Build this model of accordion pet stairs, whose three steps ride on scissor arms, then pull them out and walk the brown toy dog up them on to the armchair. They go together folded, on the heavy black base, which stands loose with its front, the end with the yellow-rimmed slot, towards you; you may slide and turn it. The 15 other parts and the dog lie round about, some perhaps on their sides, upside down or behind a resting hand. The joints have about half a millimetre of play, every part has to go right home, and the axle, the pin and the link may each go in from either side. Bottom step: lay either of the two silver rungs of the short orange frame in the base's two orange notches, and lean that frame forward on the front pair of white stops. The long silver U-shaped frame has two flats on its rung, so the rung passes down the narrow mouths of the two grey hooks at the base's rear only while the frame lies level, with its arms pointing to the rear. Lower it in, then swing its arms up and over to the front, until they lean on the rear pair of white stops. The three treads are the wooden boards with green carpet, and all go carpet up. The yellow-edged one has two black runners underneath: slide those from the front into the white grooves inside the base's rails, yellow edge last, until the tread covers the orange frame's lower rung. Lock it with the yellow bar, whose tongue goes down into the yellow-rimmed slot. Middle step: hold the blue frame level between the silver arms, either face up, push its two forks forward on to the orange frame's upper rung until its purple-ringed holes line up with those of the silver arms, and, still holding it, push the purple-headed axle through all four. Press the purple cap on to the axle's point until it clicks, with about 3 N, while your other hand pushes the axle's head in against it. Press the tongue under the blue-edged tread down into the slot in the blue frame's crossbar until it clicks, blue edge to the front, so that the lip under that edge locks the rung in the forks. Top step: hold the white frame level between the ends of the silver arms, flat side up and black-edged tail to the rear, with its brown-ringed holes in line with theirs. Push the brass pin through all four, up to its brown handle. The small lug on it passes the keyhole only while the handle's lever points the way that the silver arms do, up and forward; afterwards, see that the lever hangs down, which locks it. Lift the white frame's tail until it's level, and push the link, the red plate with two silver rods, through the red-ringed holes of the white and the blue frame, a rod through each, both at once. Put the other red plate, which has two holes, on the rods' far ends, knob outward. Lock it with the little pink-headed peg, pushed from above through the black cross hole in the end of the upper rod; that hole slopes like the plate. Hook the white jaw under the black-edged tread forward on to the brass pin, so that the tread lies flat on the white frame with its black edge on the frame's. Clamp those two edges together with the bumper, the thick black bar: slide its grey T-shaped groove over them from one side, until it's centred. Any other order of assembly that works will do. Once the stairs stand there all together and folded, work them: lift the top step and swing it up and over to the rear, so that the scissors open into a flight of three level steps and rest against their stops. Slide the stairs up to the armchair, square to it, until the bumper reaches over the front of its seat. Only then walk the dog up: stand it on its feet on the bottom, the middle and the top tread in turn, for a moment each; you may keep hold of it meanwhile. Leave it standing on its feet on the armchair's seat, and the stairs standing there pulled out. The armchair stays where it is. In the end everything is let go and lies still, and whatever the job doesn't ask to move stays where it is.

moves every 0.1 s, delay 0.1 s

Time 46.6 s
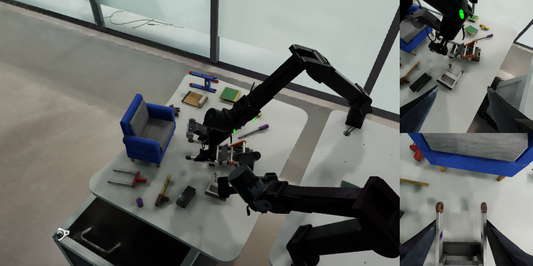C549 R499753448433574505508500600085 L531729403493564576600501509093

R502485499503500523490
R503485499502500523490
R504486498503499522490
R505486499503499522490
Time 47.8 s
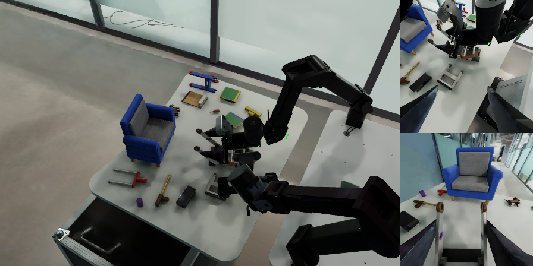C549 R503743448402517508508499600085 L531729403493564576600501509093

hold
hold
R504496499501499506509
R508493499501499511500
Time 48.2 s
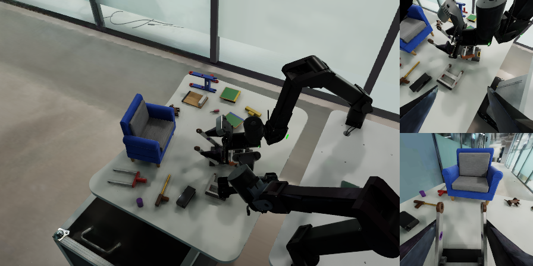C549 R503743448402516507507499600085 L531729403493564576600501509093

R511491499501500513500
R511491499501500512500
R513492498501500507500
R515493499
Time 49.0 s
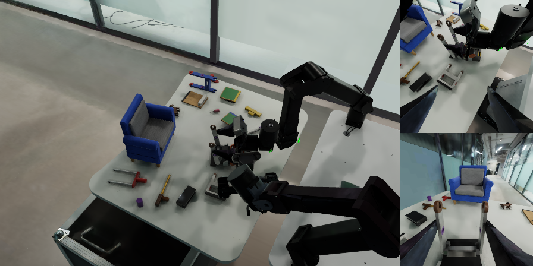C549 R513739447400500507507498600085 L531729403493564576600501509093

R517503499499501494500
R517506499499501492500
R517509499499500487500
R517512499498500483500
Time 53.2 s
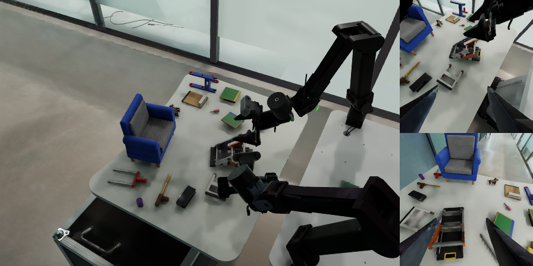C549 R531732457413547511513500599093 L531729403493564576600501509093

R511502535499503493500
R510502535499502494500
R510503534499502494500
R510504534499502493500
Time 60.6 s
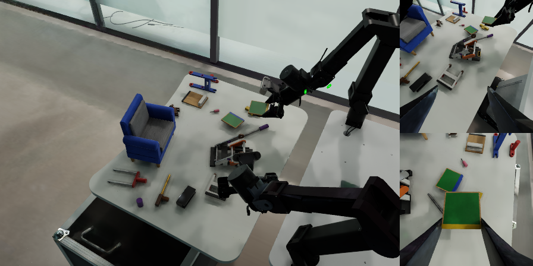C549 R564745490436575517526500596070 L531729403493564576600501509093

R512499467500498500490
R512499468
R512500468500499499490
R512500468
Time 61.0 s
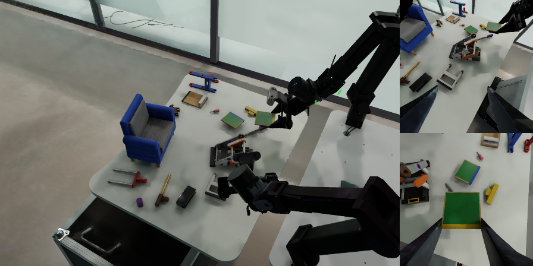C549 R568745476436576514522500598070 L531729403493564576600501509093

R511500469500500499490
R507501469500500500490
R502501467500499500490
R498500468
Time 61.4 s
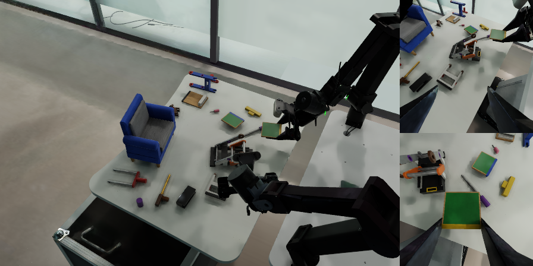C549 R572746462436576511518500598070 L531729403493564576600501509093

R489502471500500500490
R482504475501500500490
R480503478501499501490
R485500485
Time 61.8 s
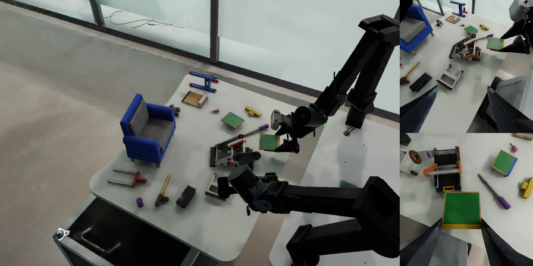C549 R568748451437577510515500599070 L531729403493564576600501509093

R487503491
R487506494
R487506495500500502490
R488504496
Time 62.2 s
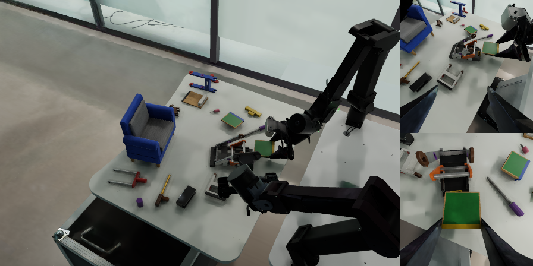C549 R563750447437577509514500599070 L531729403493564576600501509093

R490503496
R491502495
R492502496
R492502496500499501490
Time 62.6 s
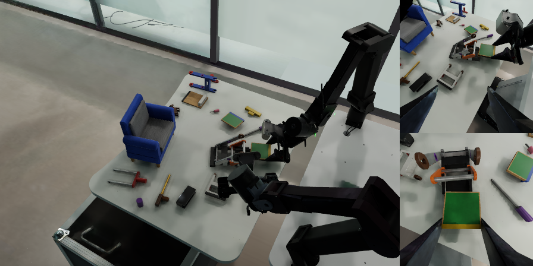C549 R560752445436577509515500599070 L531729403493564576600501509093

R492502496
R494501497
R496500499
R497499499
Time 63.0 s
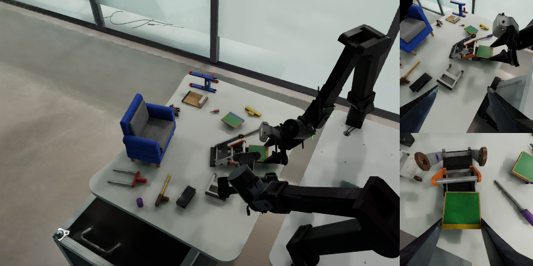C549 R559754444436577509514501599070 L531729403493564576600501509093

R498498499
R498498499
R498498499
R499498499
hold
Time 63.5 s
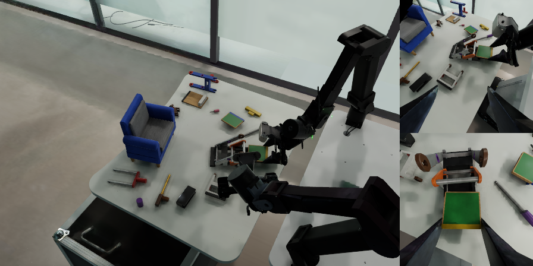C549 R558754444436576509514500599070 L531729403493564576600501509093

hold
R499501500500500500509
R498502500
R496502500
R494502500501500501500
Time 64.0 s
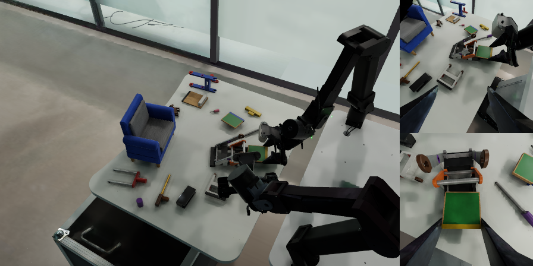C549 R558754444436576509514500599071 L531729403493564576600501509093

R493501500
R493501501
R495501502
R497500502
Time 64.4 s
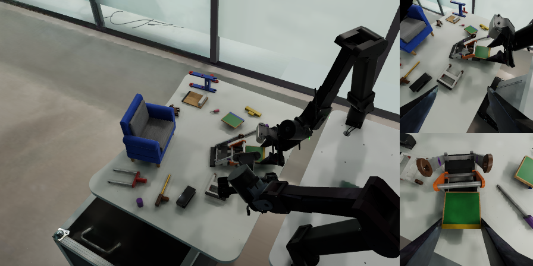C549 R556754444435576509513500599071 L531729403493564576600501509093

R498500500
R498500498
R499500497
R499500496
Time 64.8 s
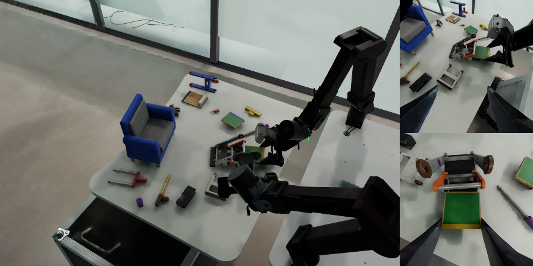C549 R555754444435576509513499599071 L531729403493564576600501509093

R499500496
R499500496
R500500496
R500500496
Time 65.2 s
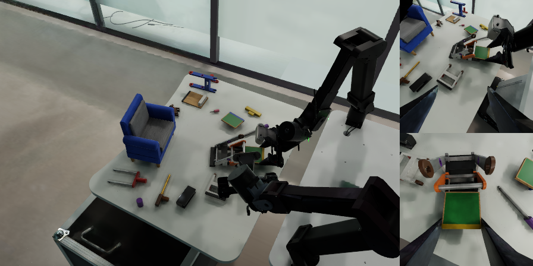C549 R555754443435576510513498599071 L531729403493564576600501509093

R500500497
R500500497498499500500
R499500498498497500500
R498500498498495500500
R498500499499494501500
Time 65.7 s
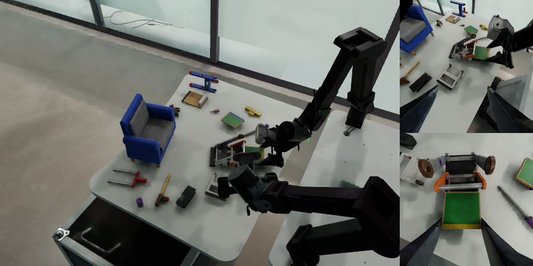C549 R555754443435576509512499599071 L531729403493564576600501509093

R497500500499494501500
R496500501499495501500
R494499503500496501500
R495499503500497501500
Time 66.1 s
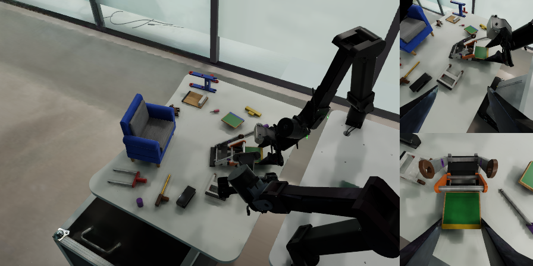C549 R554755444434575504507500600071 L531729403493564576600501509093

R497499502
R498499501
hold
hold
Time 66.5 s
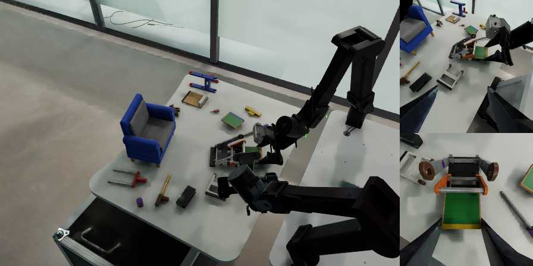C549 R553755444434575503504500600071 L531729403493564576600501509093

hold
R499500501500500501514
R499500501500500501514
R501501501501500500508
R503503502
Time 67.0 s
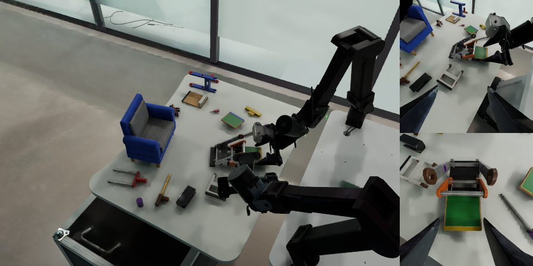C549 R552754444432574502504501600083 L531729403493564576600501509093

R503503501
R503502501
R510502499
R516503498
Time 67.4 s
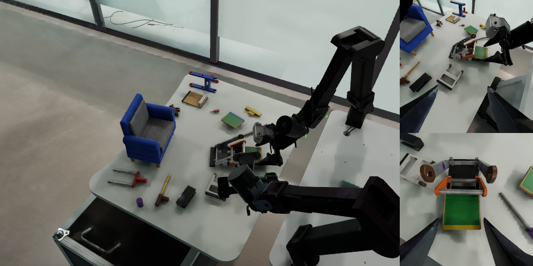C549 R553755444433574503504500600084 L531729403493564576600501509093

R518501497500501500500
R516498497499503501500
R508497498498503502500
R502498499
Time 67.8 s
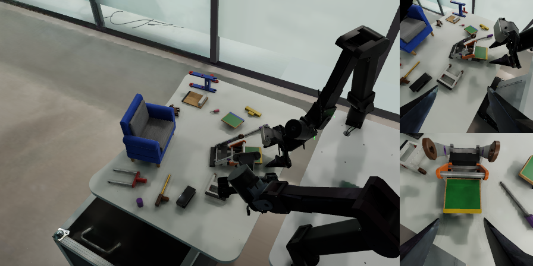C549 R560756443434575504504498600084 L531729403493564576600501509093

R498497500499501501460
R498497499499501501460
R498497499499501501467
R499498499499501501486
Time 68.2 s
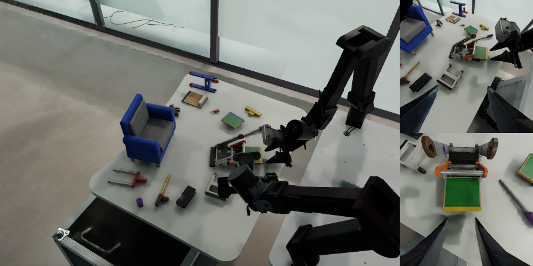C549 R561756443434575504505499600046 L531729403493564576600501509093

R499498499499500501495
hold
hold
hold
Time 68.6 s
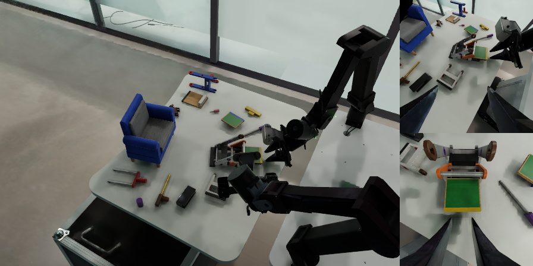C549 R560755443433574504505499600037 L531729403493564576600501509093

R494500500
R488500501
R485501500
R486502500
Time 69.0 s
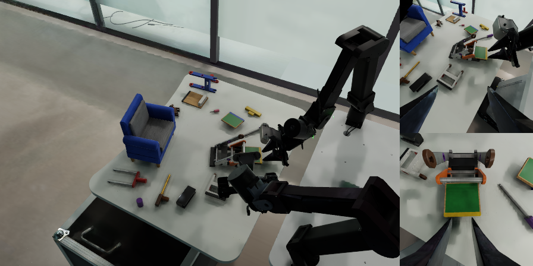C549 R557755444433574504507500600037 L531729403493564576600501509093

R487501500
R488501501
R490502501
R491502500
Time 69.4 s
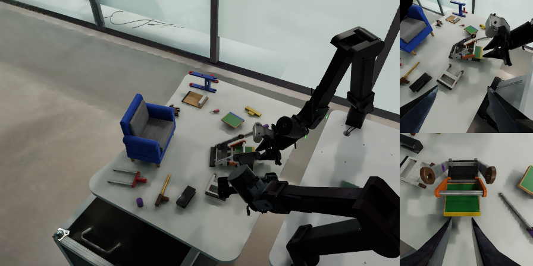C549 R551754444432573504507501600037 L531729403493564576600501509093

R494502500
R495502500
R495503500
R495504500
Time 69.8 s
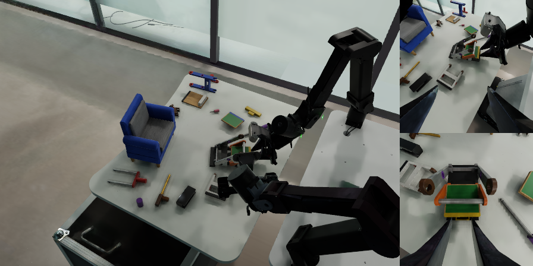C549 R548754444432573504507501600037 L531729403493564576600501509093

R495504500
R497505500
R499505499
R501505499
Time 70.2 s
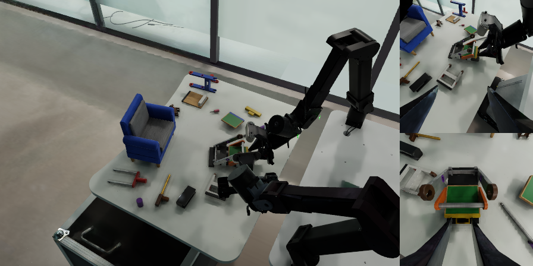C549 R546753444432573504507500600037 L531729403493564576600501509093

R502505499
R502505499
R502505499
R502505499
R503505500
R503505500
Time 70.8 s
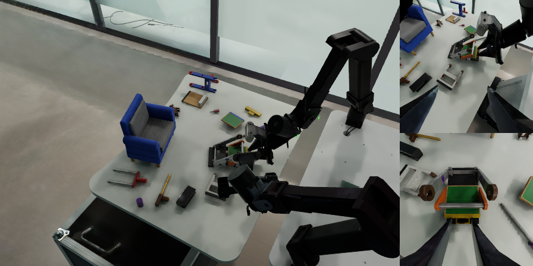C549 R545753444432573504507500600037 L531729403493564576600501509093

R508500506497504497500
R513495513494508495500
R513494518491513494504
R507495518488515495500
R507498518487516494507
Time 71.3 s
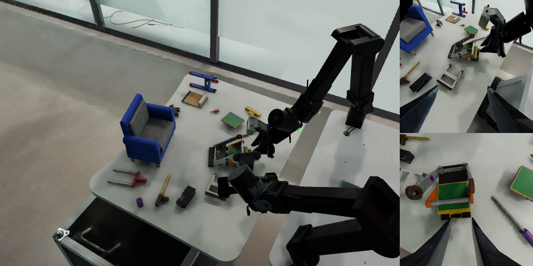C549 R549752449436577505518508598039 L531729403493564576600501509093

R506499518487516494506
R506499517488516494508
R505498517488516494505
R504497517487517495507
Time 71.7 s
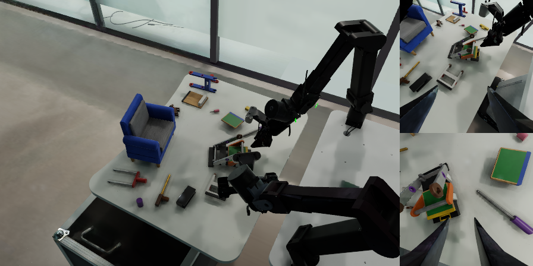C549 R551751456443582506539520590048 L531729403493564576600501509093

R504498517487517495505
R505498517487516495508
R505498516487516495506
R504497516487516494507
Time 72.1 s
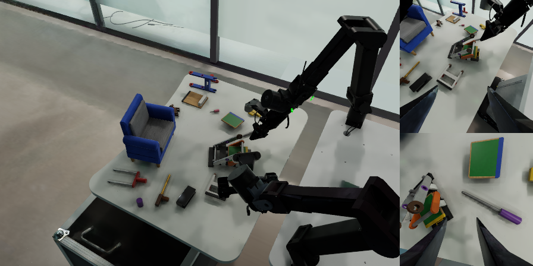C549 R552750463450586505559530575057 L531729403493564576600501509093

R504497517487516494505
R505497517488516495507
R505498516488516494505
R504498516487516494507
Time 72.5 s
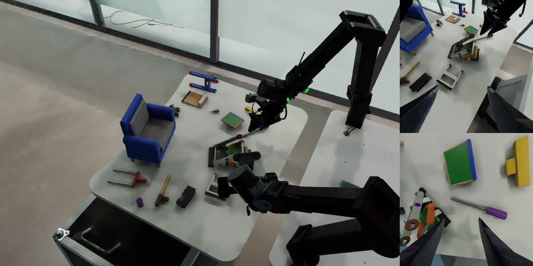C549 R553749470457590501575536555066 L531729403493564576600501509093

R505498517487516495506
R506499517487516494508
R506499516487516494505
R505499515487516494507
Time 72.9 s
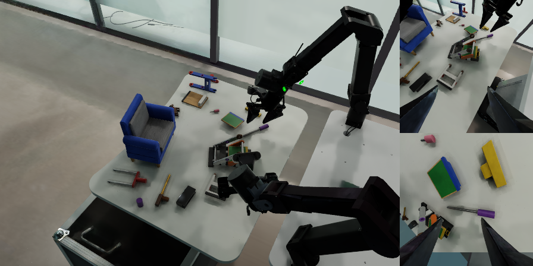C549 R554748477462592496587537532075 L531729403493564576600501509093

R506500516487516494505
R506499516487516494507
R506499515487516494505
R506499515487516494508
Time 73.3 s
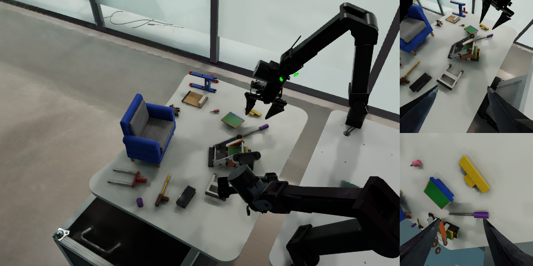C549 R555747484466593490593535507083 L531729403493564576600501509093

R506499515487516494506
R506499515486515494505
R506499515486515494500
R506498514486516494500
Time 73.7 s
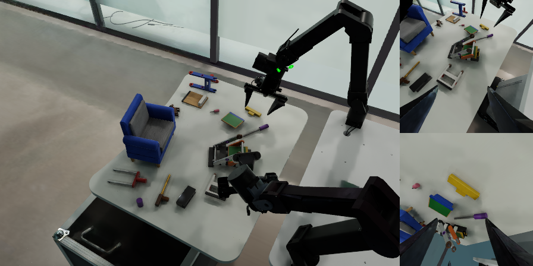C549 R556746492469593482594528482091 L531729403493564576600501509093

R506498514486516494500
R505498514486516494500
R505499514486516494500
R505499512487515494500
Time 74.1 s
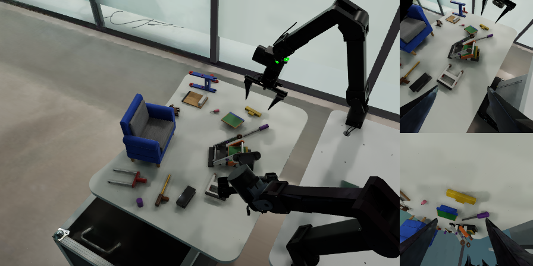C549 R556745499470592475589518458091 L531729403493564576600501509093

R505499510488513495500
R504499507490510496500
R502502503492507497500
R501505501494505497500
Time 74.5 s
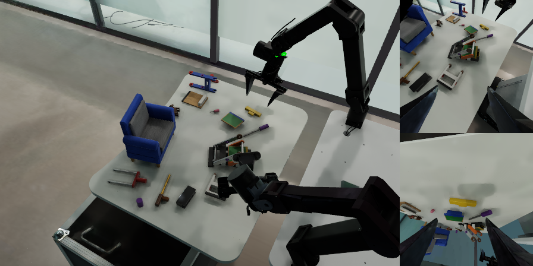C549 R557745504470590469582508443091 L531729403493564576600501509093

R500505500494504498500
R500505500494504498500
R500505501495505498500
R500504500496504498500
